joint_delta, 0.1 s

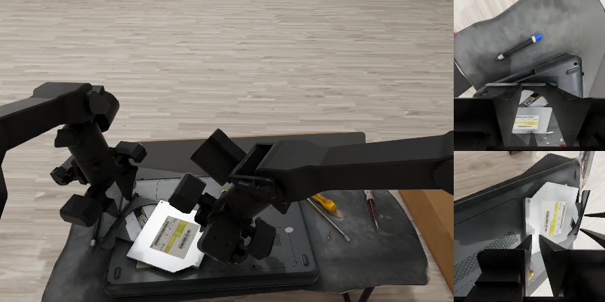R joints 50 109 76 -28 -5 -100, 280 52 72, 23 42 -87, 41 77 48, 12. L joints -11 116 92 -68 8 -73, 364 214 69, -6 -12 -99, 88 -47 0, 40. Camera -42 64 583, 71 -11 -70, -15 -99 0

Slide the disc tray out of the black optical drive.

R501509539433506499501 L455479492490499452499
